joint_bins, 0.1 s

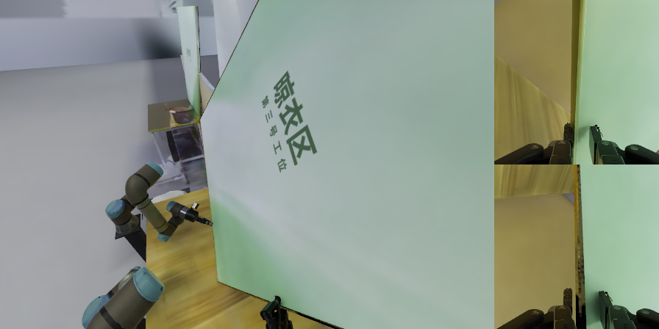R joints 34 -52 33 -42 -27 -79, 680 -642 480, 61 69 -39, -38 69 62, 27. L joints 47 -49 123 -249 -93 -238, 562 -57 179, 69 -72 -10, -31 -42 85, 18. Camera 509 -753 1195, 32 71 -62, 91 -41 0

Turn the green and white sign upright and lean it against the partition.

128 128 129 127 128 128 1 128 128 128 128 128 128 1
